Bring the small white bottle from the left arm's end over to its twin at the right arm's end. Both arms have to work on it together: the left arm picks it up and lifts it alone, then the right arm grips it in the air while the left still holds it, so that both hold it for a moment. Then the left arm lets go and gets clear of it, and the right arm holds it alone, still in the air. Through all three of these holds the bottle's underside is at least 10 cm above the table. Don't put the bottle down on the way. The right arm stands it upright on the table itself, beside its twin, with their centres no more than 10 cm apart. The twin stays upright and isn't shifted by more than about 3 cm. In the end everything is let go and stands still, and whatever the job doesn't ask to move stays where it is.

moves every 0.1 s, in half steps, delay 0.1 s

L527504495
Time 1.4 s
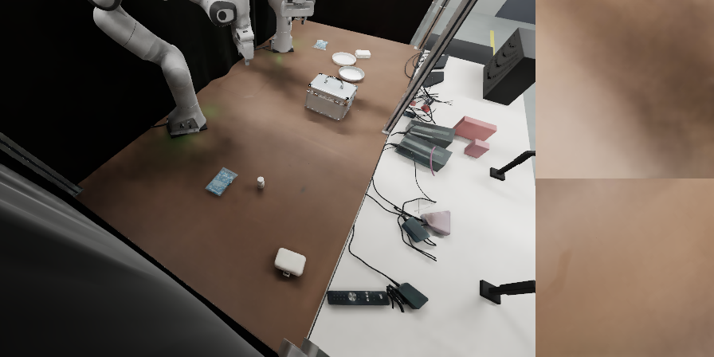C557 R474645522502600502539501408079e366562476 L548647637500600501401500484079e530561749

L552506491
L573510493504498503500
L571512497504496503500
L570510500504496503500
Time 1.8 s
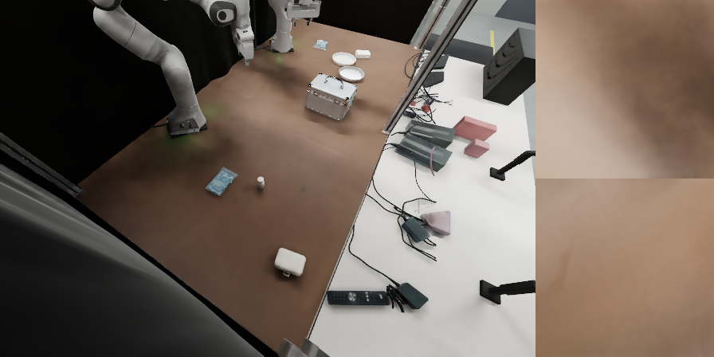C557 R474645522502600502539501408079e366562476 L561649636498600503402499481078e530560745

L543506500
L544506506505498502500
L552508513506494503500
L574512520508492507500
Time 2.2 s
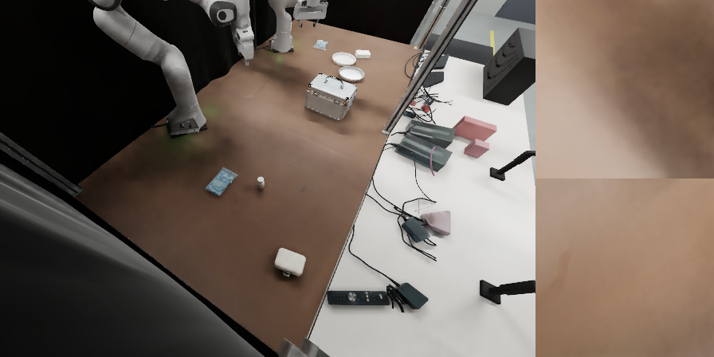C557 R474645522502600502539501408079e366562476 L571650638496600506402498478078e532558740

L548508511505496504500
L540508515506496503500
L547510525509494504500
L568514535510490506500
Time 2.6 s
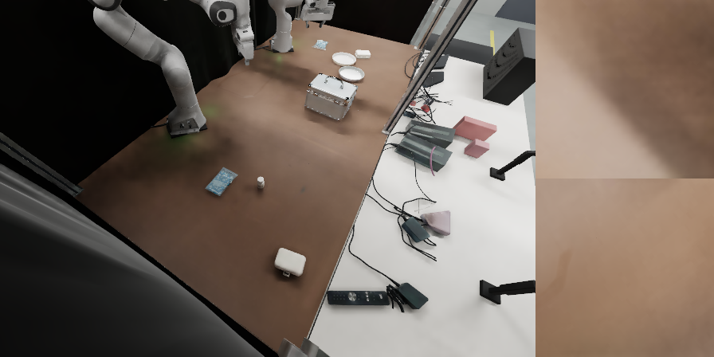C557 R474645522502600502539501408079e366562476 L584653643491599511404495472078e534557735

L544508520506494503500
L534508523506496503500
L543510534507494505500
L563514546508492507500
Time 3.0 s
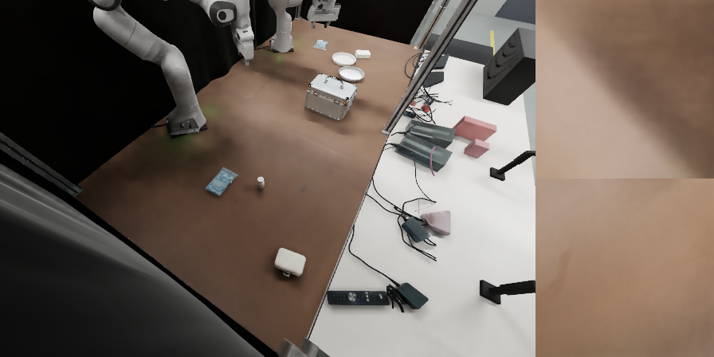C557 R474645522502600502539501408079e366562476 L591655648488598514406493468078e535556732

L540508529506496503500
L530508527506496503500
L536512538507492505500
L554516555510490506500
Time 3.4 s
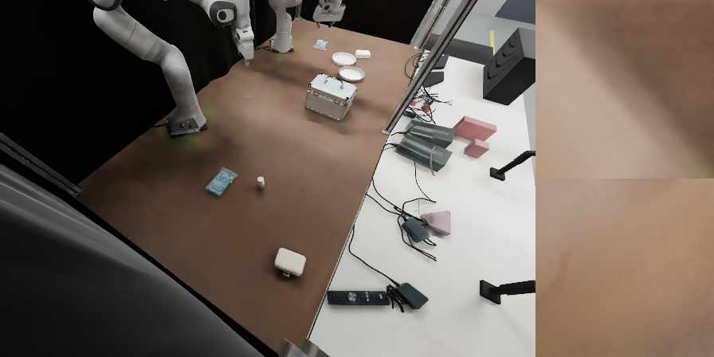C557 R474645522502600502539501408079e366562476 L600657656483597518408491462078e537555729

L536510535506496503500
L526508532506496503500
L530512545508494507500
L544516563509492509500
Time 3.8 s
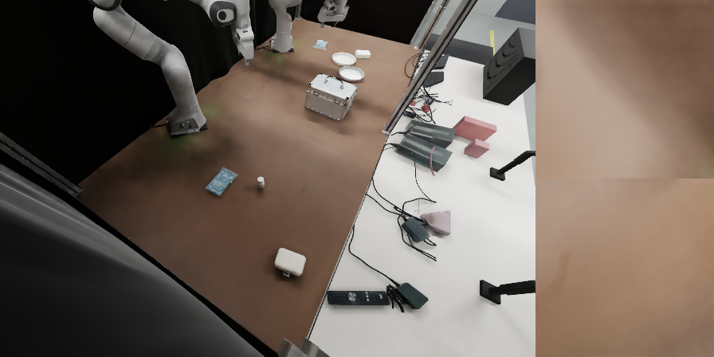C557 R474645522502600502539501408079e366562476 L607660665479595522410490457078e540555726

L531508538505494504500
L522508534506496503500
L525512548509494504500
L537518566510490506500
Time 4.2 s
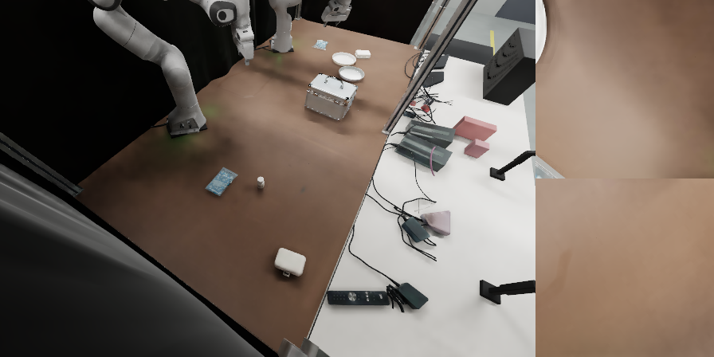C557 R474645522502600502539501408079e366562476 L613662675474593526413489452078e542555724

L526510541505494504500
L518508538506496503500
L519512549509494504500
L527518569508492507500
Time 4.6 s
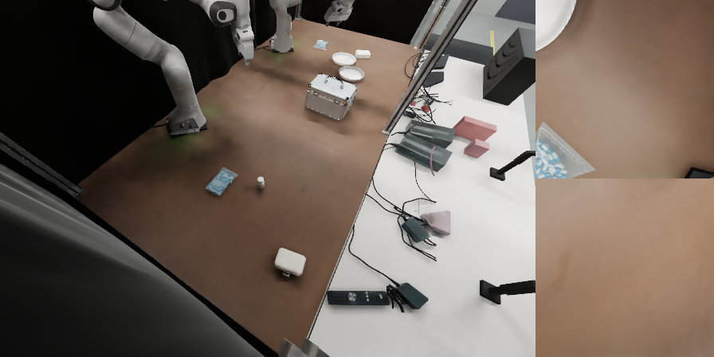C557 R474645522502600502539501408079e366562476 L618665685469591529416489447078e545555722

L520510546505496504500
L514508540507496505500
L513512552510494506500
L519518571508490507500
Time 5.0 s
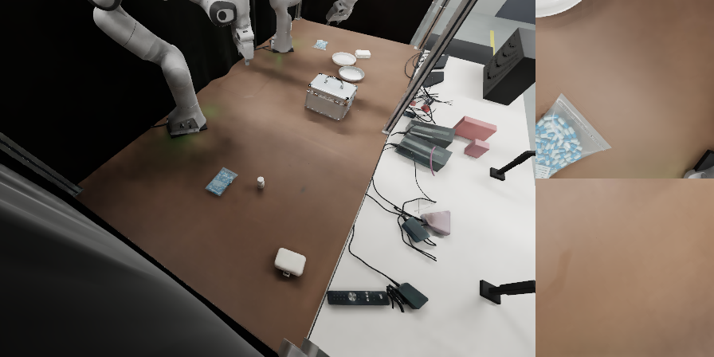C557 R474645522502600502539501408079e366562476 L621667696464588532419488442078e547555720

L513512547505494504500
L509510543506496503500
L509514552509494504500
L511518573508490507500
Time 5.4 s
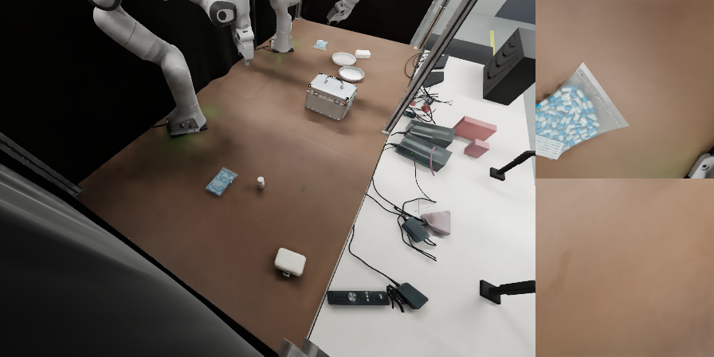C557 R474645522502600502539501408079e366562476 L623670708459585534423488437078e550556718

L510510549505496504500
L504510543506496503500
L502514551509494504500
L500520574508492507500
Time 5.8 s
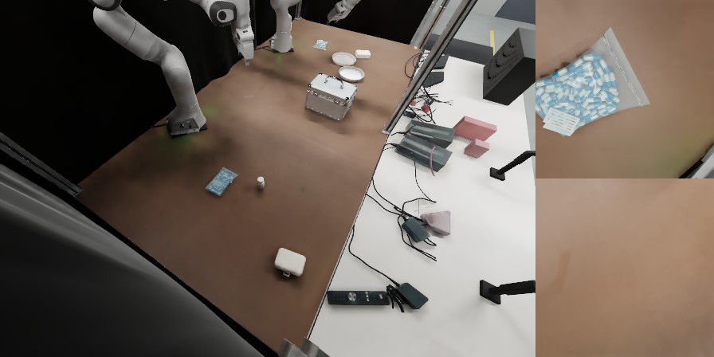C557 R474645522502600502539501408079e366562476 L624673719454581536427488433078e554557716

L504512550505496504500
L499510541506496503500
L496514552509494504500
L491520574508490507500
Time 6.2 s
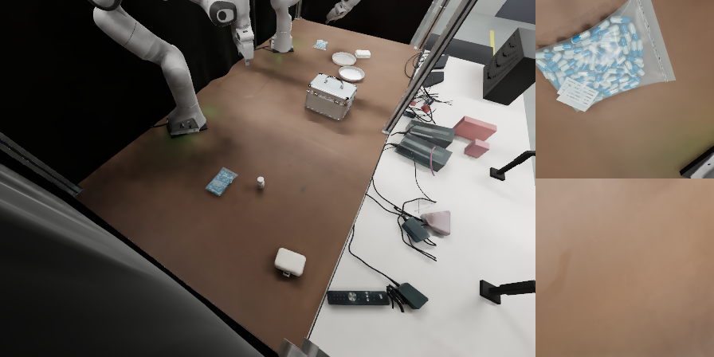C557 R474645522502600502539501408079e366562476 L623676731450578537431489429078e557557715

L496512549505494504500
L494510541506496503500
L489514548507494505500
L482520573508490507500
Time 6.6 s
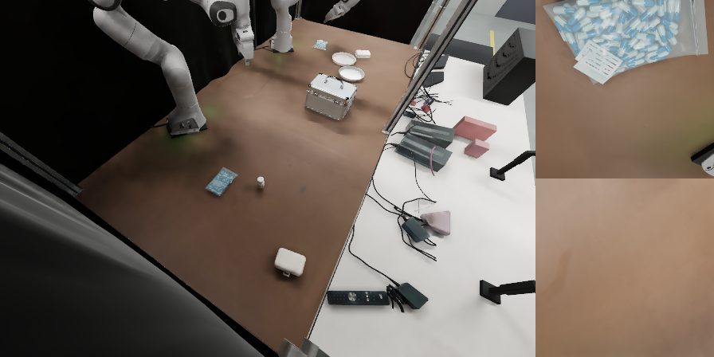C557 R474645522502600502539501408079e366562476 L621679742444574538435490425078e561559713

L492514549505496504500
L489510540506496503500
L482514548509494504500
L471518569508492507500
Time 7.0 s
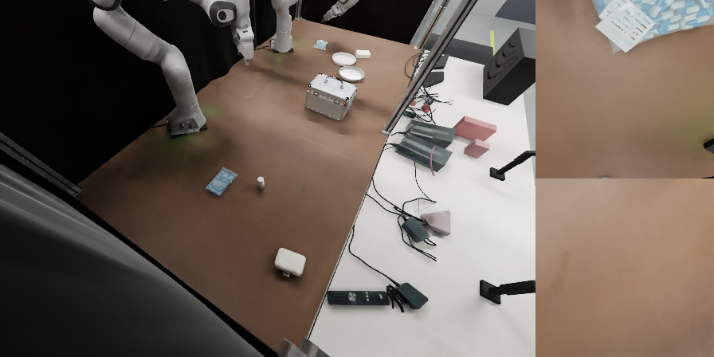C557 R474645522502600502539501408079e366562476 L617681753440570538440492421078e565560712

L484514547505496504500
L482512539506496503500
L477514546509494504500
L464520564508490507500
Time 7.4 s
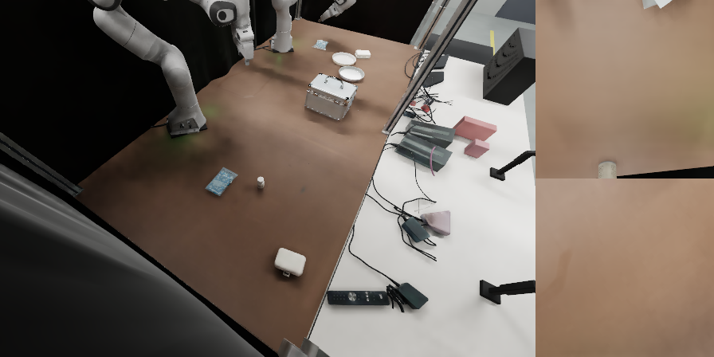C557 R474645522502600502539501408079e366562476 L612684763435566539444493417078e570562712

L477514543505494504500
L478510536505496504500
L470512543507494505500
L455518562510492506500
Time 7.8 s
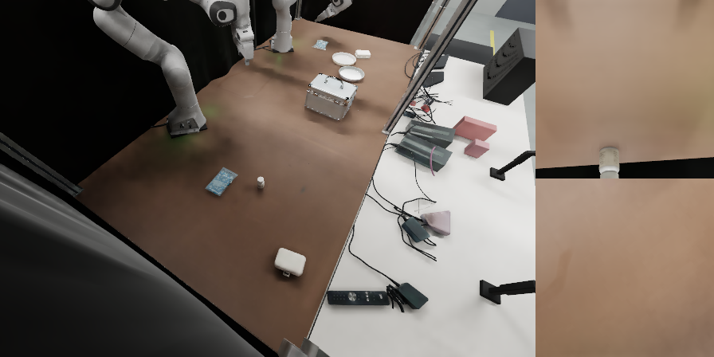C557 R474645522502600502539501408079e366562476 L606687773431561537449495414078e574565711

L472516542506496503500
L474512532505496504500
L466512538507494505500
L450516555507492505500
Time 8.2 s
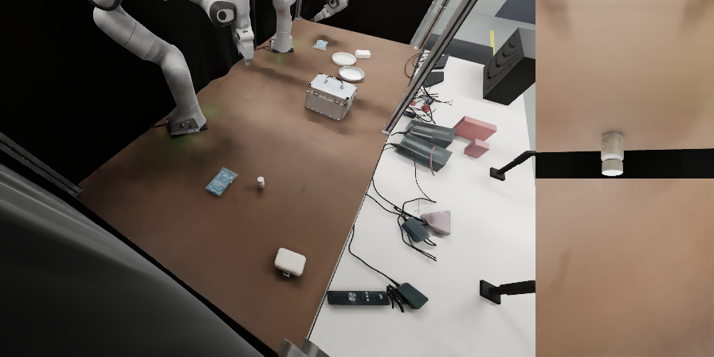C557 R474645522502600502539501408079e366562476 L598690782426557537454497411078e579567712

L469514536505496502500
L470510529504498503500
L462512536505498504500
L443518550504496503500
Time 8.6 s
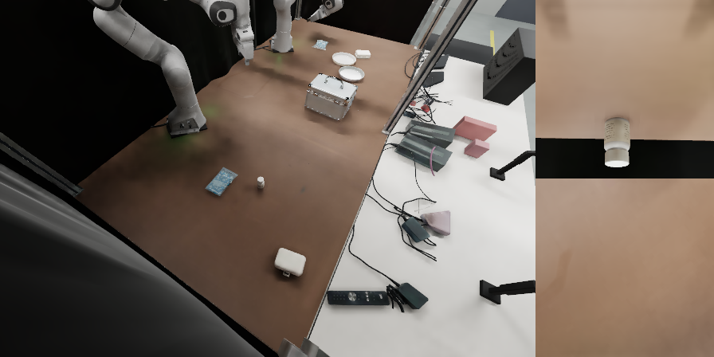C557 R474645522502600502539501408079e366562476 L590692789424554536456499410078e583570713

L462514536
L467510528
L459512530503502501500
L439518543
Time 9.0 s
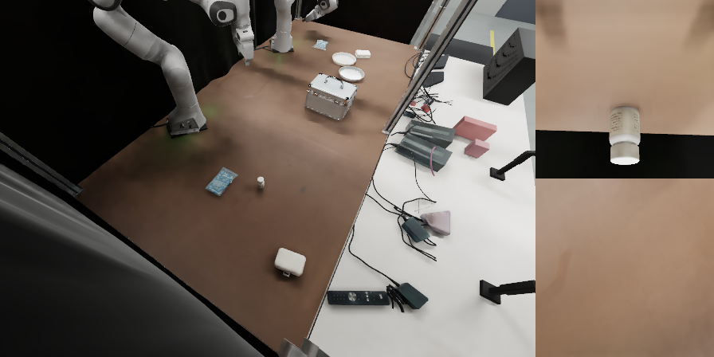C557 R474645522502600502539501408079e366562476 L581695797423553536457500409078e586572716

L458514531
L469508523
L470506520
L459510526
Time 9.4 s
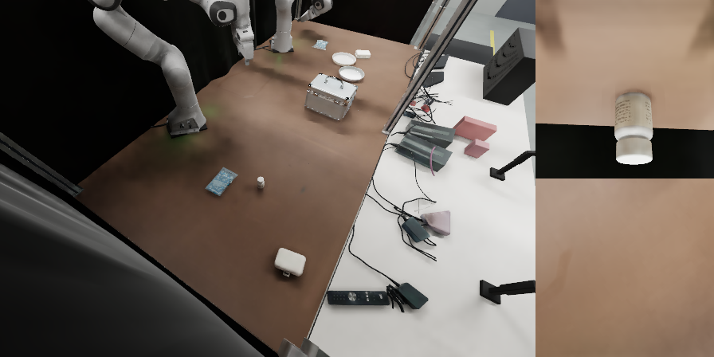C557 R474645522502600502539501408079e366562476 L573697802423553536457500410078e588574718

L466510522
L477506516
L487504509
L489504508
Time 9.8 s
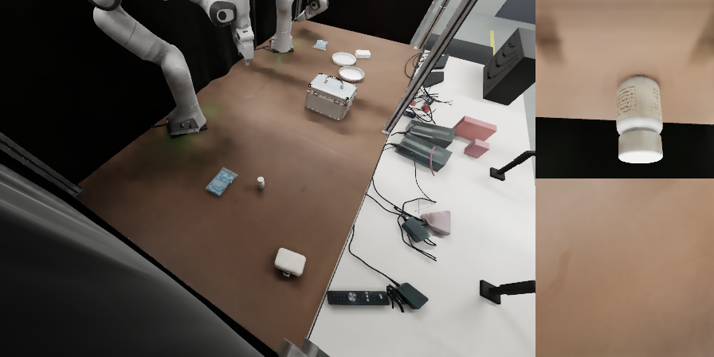C557 R474645522502600502539501408079e366562476 L567699806423553536458500409078e590575720

L489504508
L485504510
L485504510
L487502509
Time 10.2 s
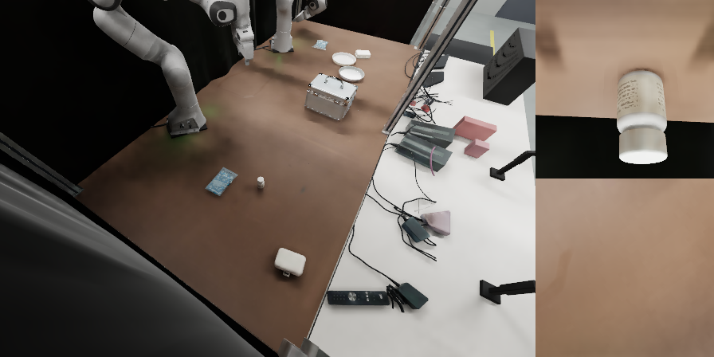C557 R474645522502600502539501408079e366562476 L564699807424553536458500409078e590576721

L488502506
L491502505
L497502504
hold
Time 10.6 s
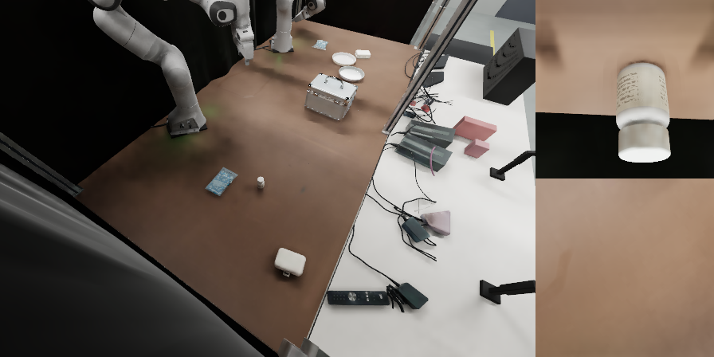C557 R474645522502600502539501408079e366562476 L563700808424554536457500409078e591576722

hold
hold
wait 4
R515506515501500497500 L497508495501498502495
R530510532503498496500 L497514490501498502495
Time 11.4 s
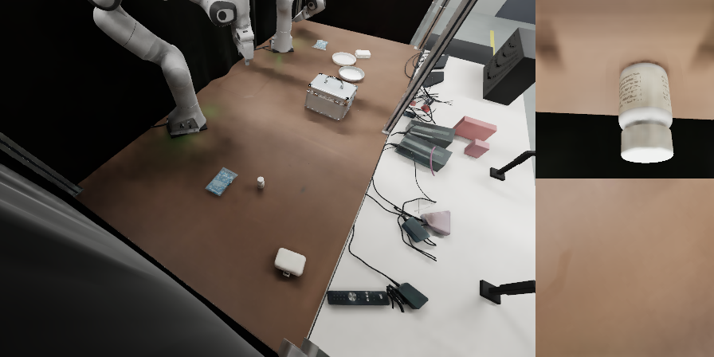C557 R475645523503600502540501408079e369561477 L563700808423553536457500410075e592577722

R539516545502496495500 L494526489500500500495
R542516546503496494500 L494530492
R540514542504496491500 L487534496500500500495
R540514542504496491500 L488532499
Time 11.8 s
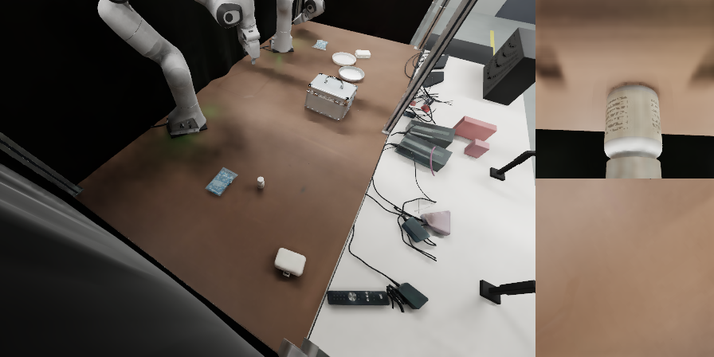C557 R483648532508600505543501409079e378558481 L561706806423553537457500410066e595581723

R540514542504496491500 L490532503500498500495
R539514545505496493500 L488532504
R538516543505496493500 L485532506499500498494
R540516542504496491500 L485530506
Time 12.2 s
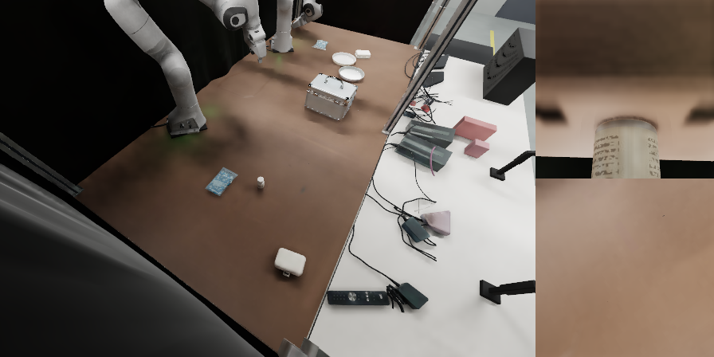C557 R492651541514599508546501411079e387556486 L558713807423553536458500409058e600587726

R540514542504496491500 L486526507500500500495
R537514541504496491500 L489522508
R523508526502498495500 L494512505
R520508521503498496500 L496504502
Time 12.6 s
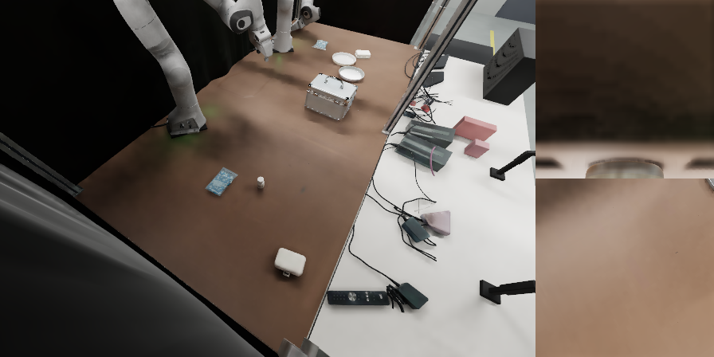C557 R499654548520597511548501412079e396555490 L555717808423553536458500409052e603592728

R522506520502496495500 L498502501
R525510526502496495500 L496502502
R516510519 L496502502
R514504513 L498502501500500500495
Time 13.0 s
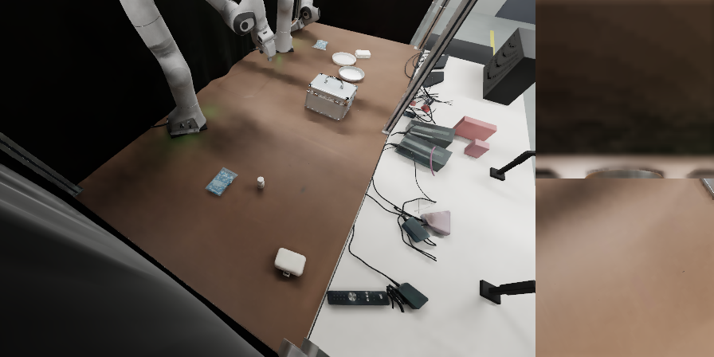C557 R503655552522597513550500413079e400555493 L555718808423553536458500409052e604593728

R511502512502500499500 L500500500500500500495
R511506512 L500500500500500500491
R511506512 L499500503500500500491
R511504512 L499500503500500500495
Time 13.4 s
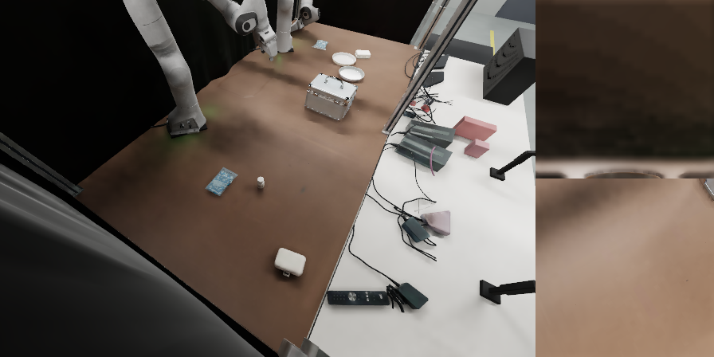C557 R505656554523596514550501413079e403555494 L555718808423553536458500409033e604593729

R511504512501500497500 L499500503500500500491
R506504508 L500500500500500500491
R502502504 L500500500500500500491
L500500500500500500491
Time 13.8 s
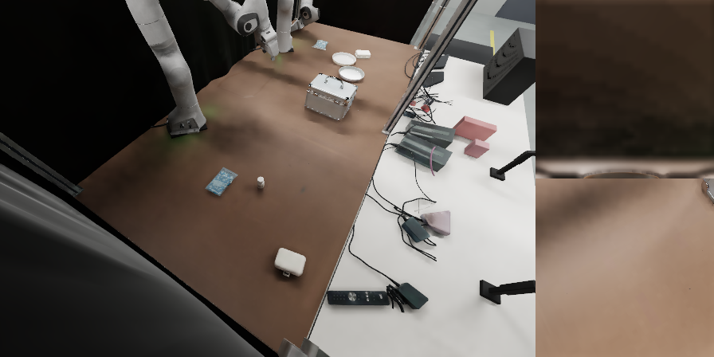C557 R506656556524596514550500413079e405555495 L555718809423553536458500409032e604593729

L500500500500500500495
L500500500500500500495
L504478495500500500495
L510456493500500500506
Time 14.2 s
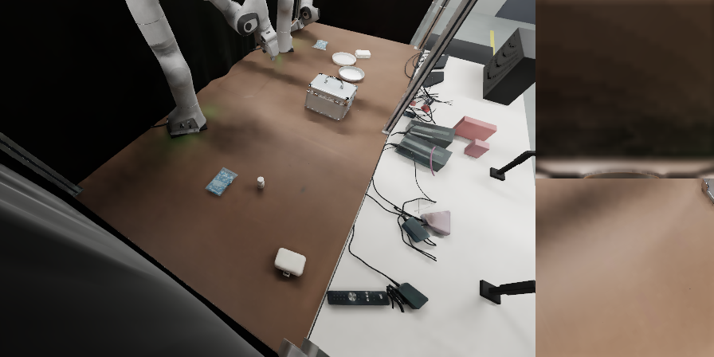C557 R506656556524596514550500413079e405555495 L555717809423553536458500409031e602590727

L529426478
L543412466
L558414452
L561424443
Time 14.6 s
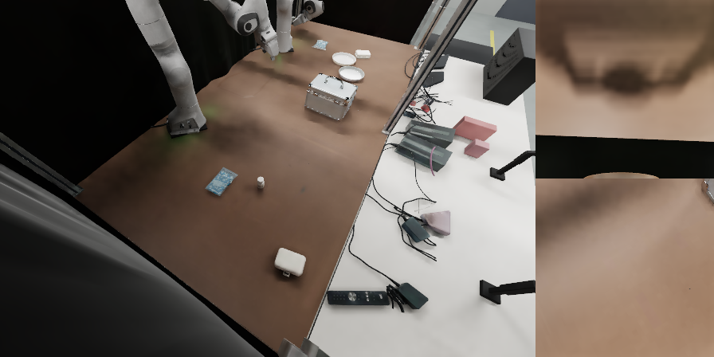C557 R506656556524596514550500413079e405555495 L564701803424553536457501410032e591577721

L562434438
L563438435
L554450443
L544460450
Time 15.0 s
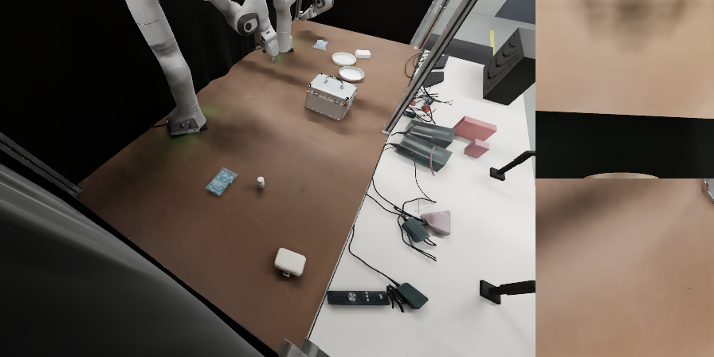C557 R506656556524596514550500413079e405555495 L577689790424553537457501410032e575565715

L535466455
L522478468
L524478467
L527476461
